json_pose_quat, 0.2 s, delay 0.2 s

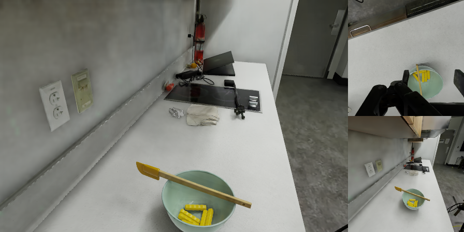R 323 152 323, 19 4 -98, -8 100 3, 62. Camera 370 541 483, 55 -69 -46, -78 -63 2
{"arm": {"position": [0.323, 0.152, 0.323], "rotation": [0.095, -0.040, 0.994, 0.017], "gripper": 0.062}}

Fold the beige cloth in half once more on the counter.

{"arm": {"position": [0.370, 0.117, 0.284], "rotation": [0.089, -0.071, 0.994, 0.006], "gripper": 0.036}}
